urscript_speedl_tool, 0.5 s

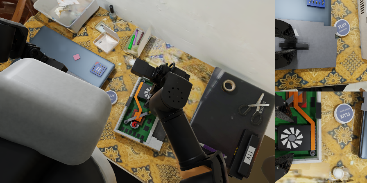R 53 951 313, -23 97 10, 40 0 92, 76. L -285 928 333, 28 94 -18, -51 -1 -86, 23. Camera 977, 0 95 32, 100 0 0

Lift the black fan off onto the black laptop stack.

speedl(in_tool([0.000, 0.000, 0.003, 0.00, 0.00, 0.00]), a=5) # right
rq_move(118) # right
speedl(in_tool([-0.001, 0.000, 0.000, 0.00, 0.00, 0.00]), a=5) # left
rq_move(189) # left
